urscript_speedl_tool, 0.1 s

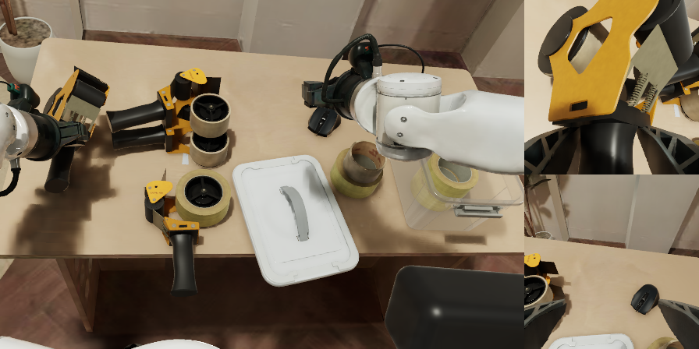R 220 554 598, -14 60 79, 97 -6 22, 85. L -233 722 540, 26 78 57, 93 -36 6, 45. Camera 853, 14 81 57, 99 -17 0

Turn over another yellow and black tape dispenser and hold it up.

speedl(in_tool([0.000, 0.000, 0.000, 0.00, 0.00, 0.00]), a=5) # right
rq_move(0) # right
speedl(in_tool([-0.078, -0.002, 0.034, -0.65, 0.15, -0.19]), a=5) # left
rq_move(255) # left
